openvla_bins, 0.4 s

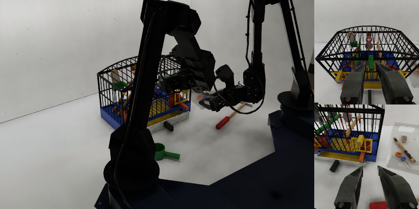R 173 -13 1175, -64 6 76, 70 -36 62, 33. L 25 -80 1098, -56 -8 83, 81 -30 51, 22. Camera 668, 0 -87 -50

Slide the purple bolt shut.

128 128 128 128 128 128 124 136 125 114 131 128 127 77
